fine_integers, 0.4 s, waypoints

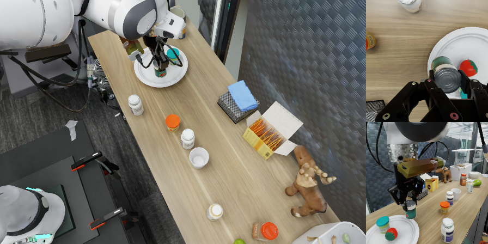R 549 270 129, 2 0 -100, 0 100 0, 44. Camera 376 -274 813, 19 40 -90, 90 -44 0
54915,26983,12867,7,31259,54,4425

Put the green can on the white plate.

52599,35298,10097,47,31425,-10,444
